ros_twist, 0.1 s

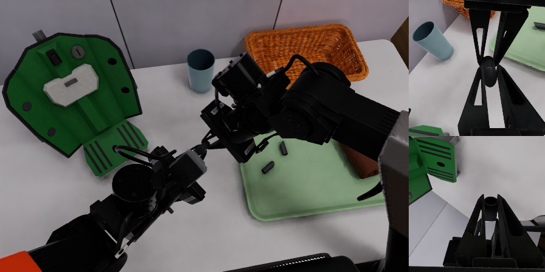R 298 5 162, 14 51 -85, -73 -52 -44, 12. L 281 26 166, 67 -68 -30, -74 -56 -38, 13. Camera 69 47 674, 43 -7 -90, -16 -99 0

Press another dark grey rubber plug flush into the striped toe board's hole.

right_twist: {linear: {x: 0.010, y: 0.000, z: 0.004}, angular: {x: 0.00, y: 0.00, z: 0.00}}
right_gripper: {position: 0.000}
left_twist: {linear: {x: 0.003, y: 0.001, z: -0.019}, angular: {x: 0.02, y: 0.07, z: 0.00}}
left_gripper: {position: 0.002}
